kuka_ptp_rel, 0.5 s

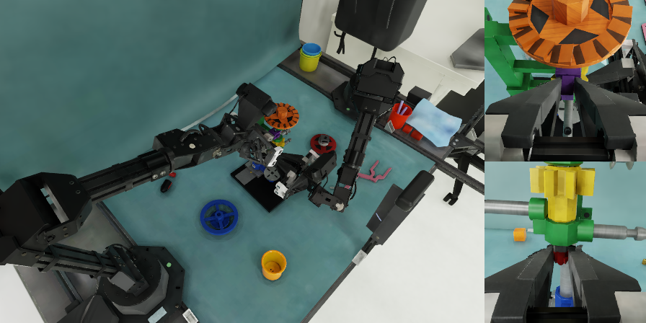R joints 25 51 -14 -82 110 127, -5 12 127, 99 7 9, 7 -100 1, 9. L joints -2 -19 36 10 18 -10, -3 50 238, 3 -82 -58, -100 -1 -3, 9. Camera -332 450 824, 43 -42 -80, -69 -72 0

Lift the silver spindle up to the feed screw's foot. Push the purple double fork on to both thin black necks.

R: PTP_REL {A1 -0.01, A2 0.00, A3 0.00, A4 -0.42, A5 -0.52, A6 0.00}
R: GRIP(5.0)
L: PTP_REL {A1 -0.43, A2 -1.44, A3 1.14, A4 0.85, A5 1.11, A6 -0.76}
L: GRIP(0.0)
